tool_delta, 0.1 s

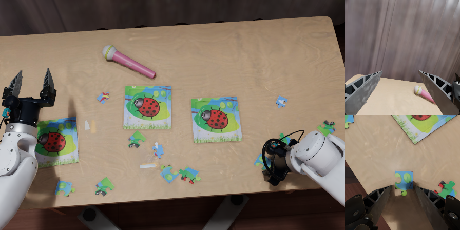R 284 1078 276, -24 96 16, 55 0 83, 50. L -369 897 480, 5 -2 100, 96 -26 -5, 83. Camera 1091, 0 93 37, 100 0 0

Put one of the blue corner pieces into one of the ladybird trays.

R500500500500500500498
